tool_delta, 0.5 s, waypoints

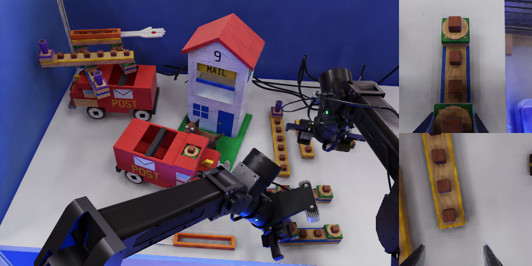R 304 628 552, 7 92 38, 98 0 -20, 45. L 202 656 344, 69 72 3, 4 1 -100, 31. Camera 701, 2 73 68, 100 -3 0

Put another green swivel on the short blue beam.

R500500500500500500499 L495501505499499500469
